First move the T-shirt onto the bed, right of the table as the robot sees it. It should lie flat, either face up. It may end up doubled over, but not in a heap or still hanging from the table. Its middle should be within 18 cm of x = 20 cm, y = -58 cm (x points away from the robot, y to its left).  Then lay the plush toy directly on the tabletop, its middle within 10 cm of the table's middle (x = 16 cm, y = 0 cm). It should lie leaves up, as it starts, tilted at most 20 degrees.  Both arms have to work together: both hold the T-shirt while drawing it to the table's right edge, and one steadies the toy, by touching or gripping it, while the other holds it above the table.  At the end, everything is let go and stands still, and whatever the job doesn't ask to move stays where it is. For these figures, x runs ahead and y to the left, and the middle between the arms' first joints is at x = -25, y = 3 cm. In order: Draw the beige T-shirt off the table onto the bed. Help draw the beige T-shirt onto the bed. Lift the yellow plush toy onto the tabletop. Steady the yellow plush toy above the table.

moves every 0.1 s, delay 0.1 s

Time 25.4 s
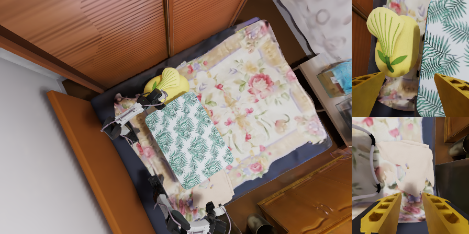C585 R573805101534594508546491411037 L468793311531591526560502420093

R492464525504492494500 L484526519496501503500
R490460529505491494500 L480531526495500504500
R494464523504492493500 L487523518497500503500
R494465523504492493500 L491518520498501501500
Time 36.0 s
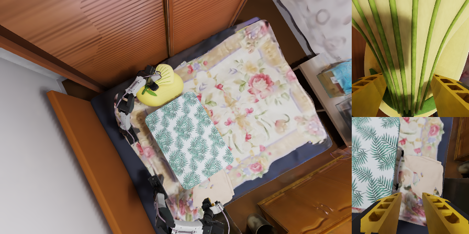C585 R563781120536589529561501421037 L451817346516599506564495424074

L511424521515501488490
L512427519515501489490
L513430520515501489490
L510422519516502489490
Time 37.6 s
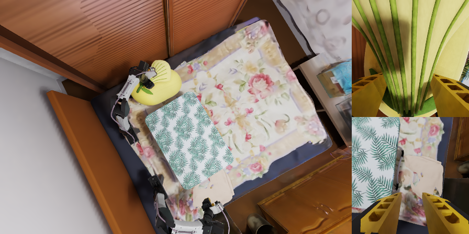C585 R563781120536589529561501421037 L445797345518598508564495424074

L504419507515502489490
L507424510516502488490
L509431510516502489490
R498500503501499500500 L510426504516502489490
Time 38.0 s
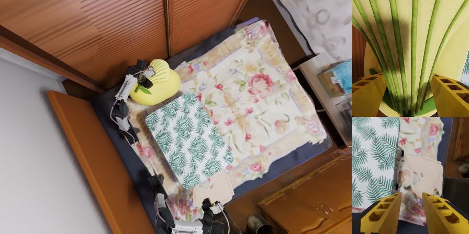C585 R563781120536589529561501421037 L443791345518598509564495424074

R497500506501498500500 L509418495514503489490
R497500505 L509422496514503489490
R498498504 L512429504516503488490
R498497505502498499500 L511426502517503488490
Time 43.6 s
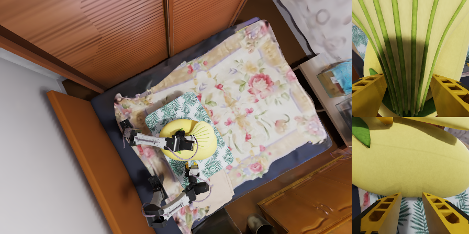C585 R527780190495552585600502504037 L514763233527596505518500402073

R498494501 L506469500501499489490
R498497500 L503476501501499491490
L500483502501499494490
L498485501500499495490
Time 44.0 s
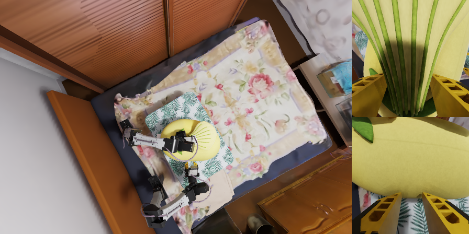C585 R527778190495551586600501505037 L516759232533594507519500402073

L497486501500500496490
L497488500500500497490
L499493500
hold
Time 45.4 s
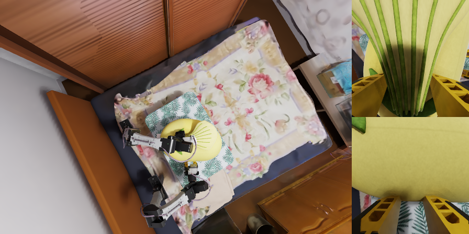C585 R526778193494550586600502506037 L515755233537593508520500402073

R502502509 L500504499
R502502508 L500504498
R502502509 L501504497
R502503510 L500504496
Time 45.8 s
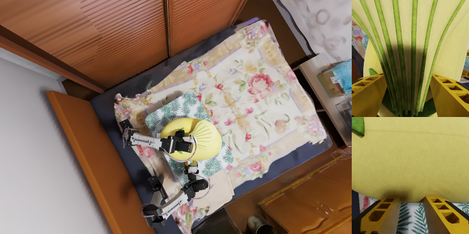C585 R526778195495550586600502505037 L515754234537592510520502402073

R501502510 L500504496497501501490
R500503510 L500504494497502501490
R500500500 L500500500500500500490
R500500500500500500500 L500500500
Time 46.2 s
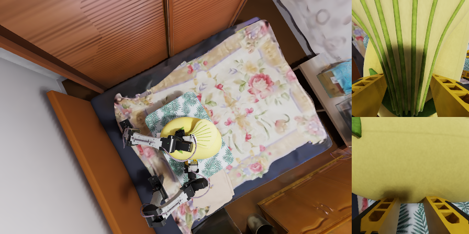C585 R526778197496551586600501504037 L515754235537592511521503402072

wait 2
R502499501
R502499501
R502503501 L500504500
R502507502 L500509500
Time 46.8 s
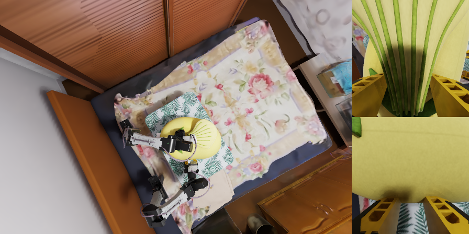C585 R526778197496551586600501504037 L515755235537592511521503402072

R500514502 L499517500
R499519502 L495518501
R498524501 L492514504
R498526501499500503500 L491508506503499498490
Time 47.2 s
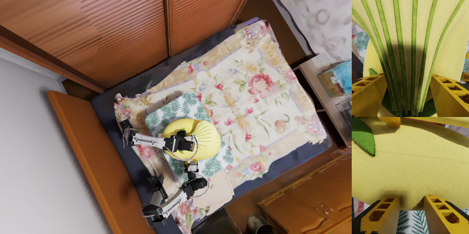C585 R527780197498550587600498504037 L517764233535593507519500402072

R498522501498500504500 L492498508503498497490
R498522501498500505500 L493498508503498497490
R498524501497500505500 L494501508504498498490
R498526500496500505500 L494504508504498499490
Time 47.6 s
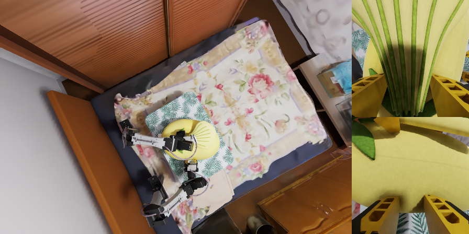C585 R527783198498547588600496504037 L517767233537593507520499402072

R497527499495501506500 L494504507504499500490
R497529499495501506500 L494507507504499501490
R497531499494501506500 L494510507504499501490
R497533499493501506500 L494511506504499502490
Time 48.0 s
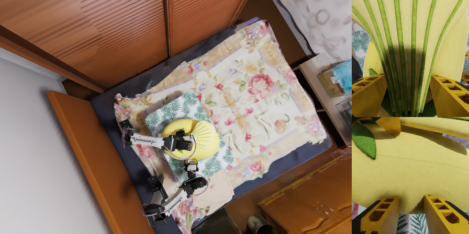C585 R527783198498545589600495505037 L517767233539592507521499402072

R497534498493502506500 L494513506504500502490
R497535498492502506500 L494514506504500503490
R497535498492502507500 L494514505504500503490
R496534497491502507500 L494513505504500504490
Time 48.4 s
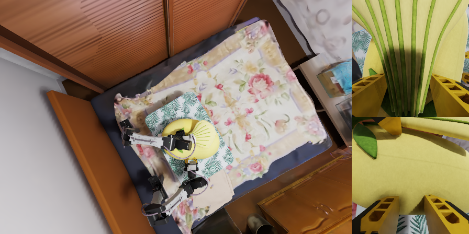C585 R527783199497544590600494506037 L517768234540591507521498402071

R496534497491502507500 L494513505504500504490
R496534497490502507500 L494513504504500504490
R496534497490502507500 L494513504504500504490
R496534497491503507500 L495512504504500505490
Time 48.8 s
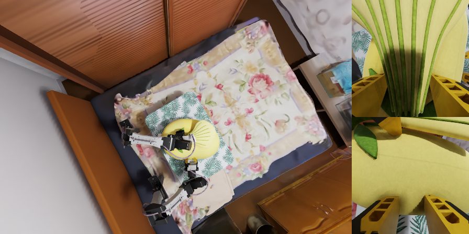C585 R527783199497543590600494506037 L517768234541591507521498402071

R496534497491503507500 L495512503504500505490
R496534497490503507500 L496512503503500504490
R496533497490502507500 L496511503503500504490
R496533497490502507500 L496511503503500504490
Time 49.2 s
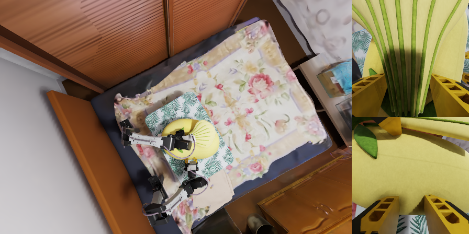C585 R527783199497543590600494506037 L516768234541591507522498402071

R496533497490502507500 L496511503503501504490
R497533497490503507500 L496510503503501504490
R497532497490503507500 L497510503503501504524
R496533497490503507500 L497510503503501504524
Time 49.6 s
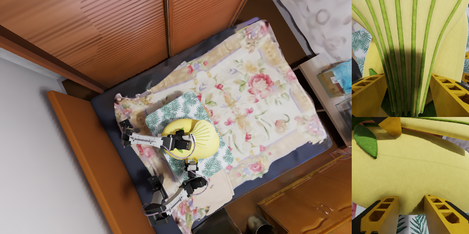C585 R527783199497543590600494506037 L516768234541591508522499402073

R496533497490502507500 L498509501502501503519
R497530497491502506500 L498510495498502504500
R497529497491502506500 L498511496497501504500
R497529497491502506500 L499510496497501503500
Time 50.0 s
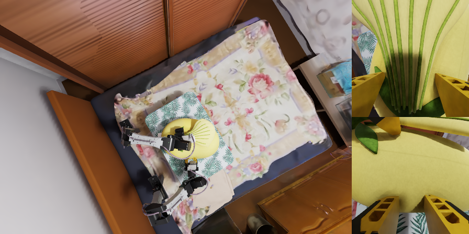C585 R527784199497544590600496506037 L516768236540591513522504403094

R497529497491502506500 L500509496497501503500
R497528497491502505500 L499509497497500503500
R498522483491503505500 L492497496497500501500
R499517469491502505500 L484485496497500498500
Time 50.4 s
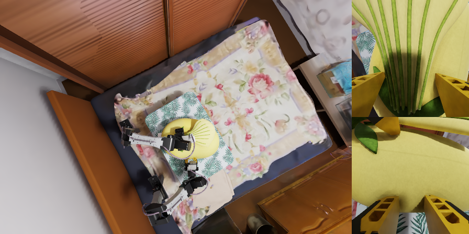C585 R527785198496545589600497506037 L516768235540591512522503402094

R501510465493502502500 L480478496497500497500
R510493465498500494500 L475469496498500495500
R510482467501498492500 L478460499498499492500
R513476470503497489500 L481453503499498489500
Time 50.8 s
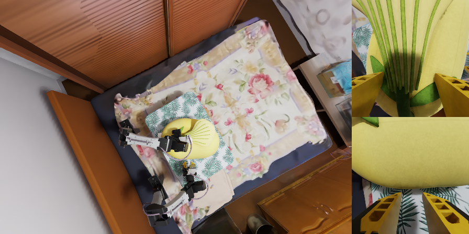C585 R523790185492553584599513501037 L507767232536593509518502402094

R515477482504496487500 L490454505499497487500
R513480486503496487500 L491457505499497487500
R510482486503497490500 L491462505499496489500
R510484485502498491500 L491463506499496490500
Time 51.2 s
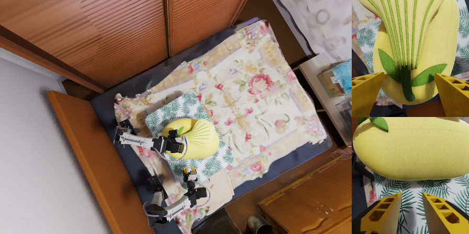C585 R524786178493552585600508503037 L504760232540591507517501401094

R511485487502498491500 L493462506499496489500
R511486490502498492500 L495463506499495488500
R510488491502498493500 L496463506499495488500
R510489491502498494500 L495464507499495489500
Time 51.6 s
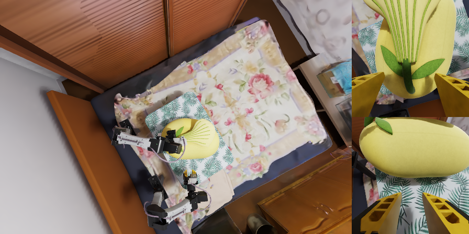C585 R525783175494551586600506504037 L501758231541591507517500401094

R510491491501499495500 L496464508499495489500
R510492491501499495500 L497463507499495488500
R509495493501499496500 L498463507499495488500
R509496496501499496500 L499464507499495488500
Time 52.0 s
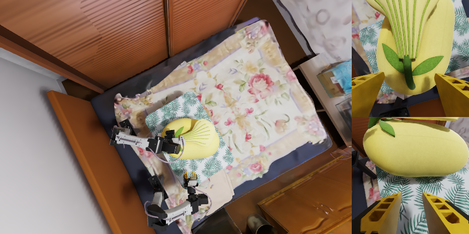C585 R525781172495551586600503504037 L500757231541591507516500401094

R509497498 L501466507499495488500
R509497499 L502467507499495488500
R509497499 L502467507499494488500
R508497499 L502467507499494488500
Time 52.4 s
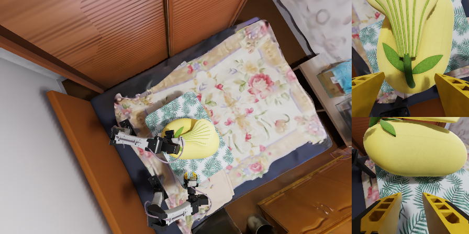C585 R526781171495551586600501505037 L499755231542591507517500401094

R506499499 L502470507499495489500
R503499499 L502479505499497492500
L503491504500498496500
L503500502
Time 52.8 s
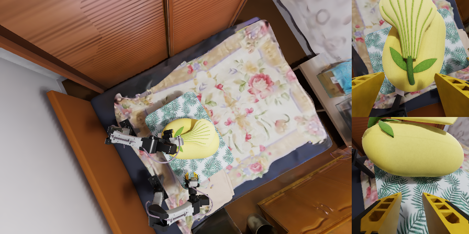C585 R527780171496551586600500505037 L499748232550586507520497402094

L502502501
L502502501
L502503500
L501503500
L501503500
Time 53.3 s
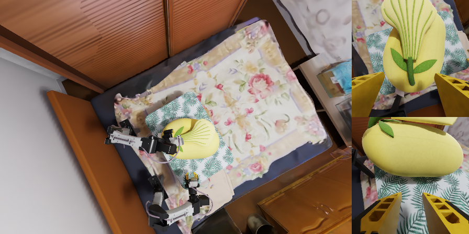C585 R527780171496550586600500505037 L499747233551586508521497402094

L500503500
L500503500
L501503500
L501503500
L500503500
L500503500
L500502500
L500502500
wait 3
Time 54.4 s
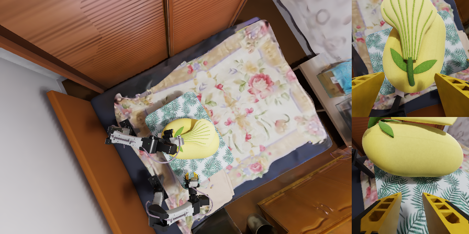C585 R527780171496550586600500505037 L500748232551586508521497402094

hold
hold
hold
hold
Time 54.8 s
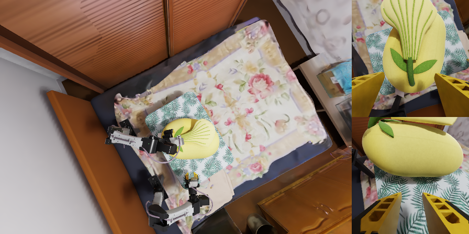C585 R527780171496550586600500505037 L500748233551586508520497402094

hold
hold
hold
hold
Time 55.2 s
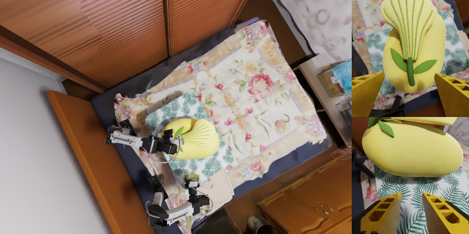C585 R527780171496550586600500505037 L500748233551586508521497402094

hold
hold
hold
hold
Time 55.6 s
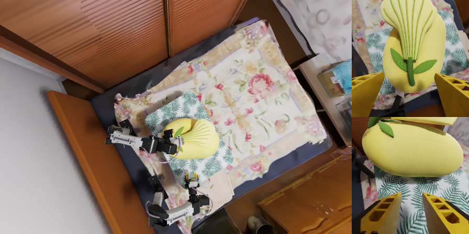C585 R527780171496550586600500505037 L500748233551586508520497402094

done
